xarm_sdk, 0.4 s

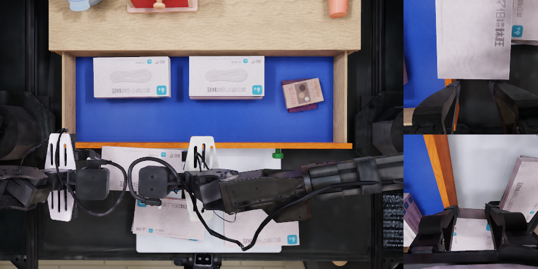R -76 32 127, 2 33 -95, -100 3 -1, 34. L -73 222 140, 0 -34 -94, -100 0 0, 34. Camera 1 -3 755, -1 1 -100, 0 -100 -1
right.set_servo_cartesian([-75.6, 32.5, 127.5, -179.4, 19.0, -91.3])
right.set_gripper_position(492)
left.set_servo_cartesian([-73.2, 221.5, 139.7, -179.8, -20.0, -90.1])
left.set_gripper_position(491)

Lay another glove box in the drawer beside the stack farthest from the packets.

right.set_servo_cartesian([-13.9, 63.9, 147.4, -180.4, 22.6, -92.2])
right.set_gripper_position(488)
left.set_servo_cartesian([-17.4, 234.6, 141.5, -180.8, -21.1, -87.3])
left.set_gripper_position(485)
